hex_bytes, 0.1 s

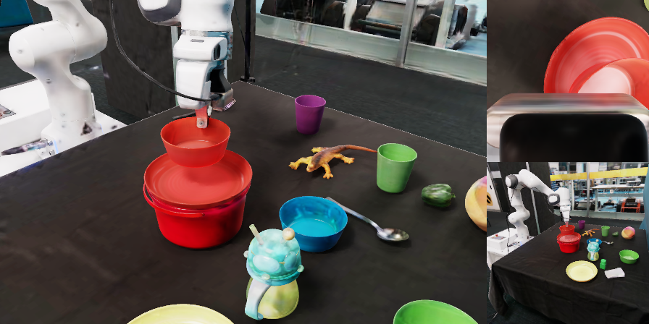R -68 356 755, -5 97 -24, -18 -24 -95, 2. Camera 530, 0 51 86, 100 -1 0

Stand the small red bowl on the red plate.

814837832800800800FFF
